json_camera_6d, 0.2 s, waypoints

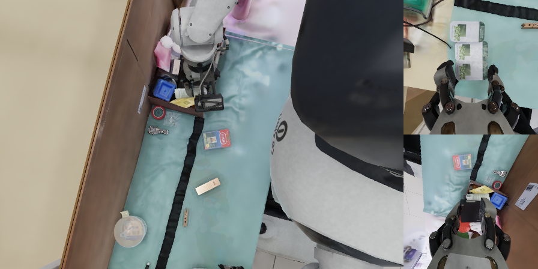R -4 -123 953, 2 43 90, -100 10 -2, 41. L 57 434 1045, -67 7 74, 7 -98 16, 72. Camera 1148, 0 -16 -99
{"right": {"position": [-0.004, -0.123, 0.953], "rotation": [0.095, 0.897, -0.432, -0.995, 0.096, -0.020], "gripper": 0.041}, "left": {"position": [0.057, 0.434, 1.045], "rotation": [-0.736, -0.158, -0.658, 0.067, -0.985, 0.162], "gripper": 0.072}}

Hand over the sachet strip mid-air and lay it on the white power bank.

{"right": {"position": [-0.004, -0.139, 0.956], "rotation": [0.147, 0.900, -0.410, -0.989, 0.145, -0.036], "gripper": 0.040}, "left": {"position": [0.055, 0.449, 1.066], "rotation": [-0.737, -0.161, -0.656, 0.066, -0.984, 0.167], "gripper": 0.066}}
